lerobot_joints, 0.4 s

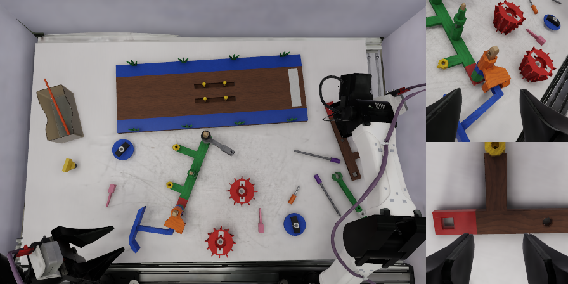R joints -3 131 113 -60 34 66, 478 -405 69, 16 -57 -80, -96 -29 1, 44. L joints 24 40 43 -50 75 24, 176 208 234, 54 -82 -20, -73 -57 37, 48. Camera 310 -6 841, 13 -1 -99, 0 -100 1
{"right_j1.pos": -3.5, "right_j2.pos": 130.7, "right_j3.pos": 112.9, "right_j4.pos": -59.8, "right_j5.pos": 34.3, "right_j6.pos": 65.7, "right_grip.pos": 51, "left_j1.pos": 23.7, "left_j2.pos": 39.9, "left_j3.pos": 42.6, "left_j4.pos": -50.0, "left_j5.pos": 75.1, "left_j6.pos": 24.1, "left_grip.pos": 56}

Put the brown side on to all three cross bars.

{"right_j1.pos": -5.7, "right_j2.pos": 132.7, "right_j3.pos": 109.9, "right_j4.pos": -51.2, "right_j5.pos": 33.4, "right_j6.pos": 62.1, "right_grip.pos": 53, "left_j1.pos": 23.7, "left_j2.pos": 39.9, "left_j3.pos": 42.6, "left_j4.pos": -50.0, "left_j5.pos": 75.1, "left_j6.pos": 24.1, "left_grip.pos": 56}
